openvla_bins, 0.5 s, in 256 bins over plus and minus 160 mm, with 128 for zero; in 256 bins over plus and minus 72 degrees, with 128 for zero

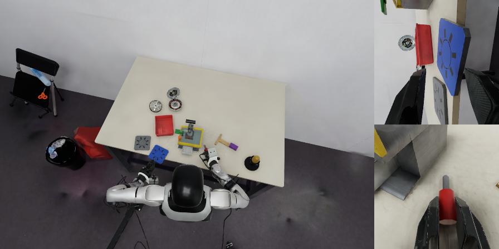R 121 163 1260, -28 -60 75, 96 -25 16, 17. L -197 225 1199, 47 -62 63, -9 67 73, 39. Camera 1193, 2 -48 -88

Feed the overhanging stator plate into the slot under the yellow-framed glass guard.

128 128 128 128 128 128 0 125 135 140 143 135 124 117
